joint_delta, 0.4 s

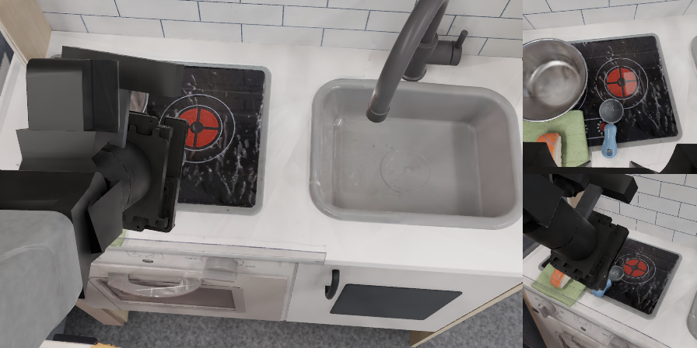R joints 3 77 38 -17 5 8, 289 4 127, 56 -7 -82, -12 -99 0, 42. Camera 84 -128 675, 40 3 -91, 7 -100 0

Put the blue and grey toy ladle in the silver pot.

R498568519543506506501
